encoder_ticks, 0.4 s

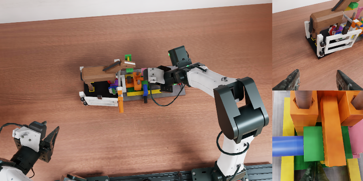R joints 15 118 67 -17 -37 -67, 380 -37 37, 13 65 -75, 99 -4 13, 0. L joints 66 60 44 -79 64 96, 190 306 217, 80 -39 -45, -44 -90 1, 40. Camera 49 61 910, 33 -4 -94, -8 -100 1
2221,3387,2814,1850,1632,1283,0,2802,2731,2544,1152,2772,3138,40

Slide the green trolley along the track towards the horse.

2226,3389,2806,1851,1633,1285,0,2802,2731,2544,1152,2772,3138,40
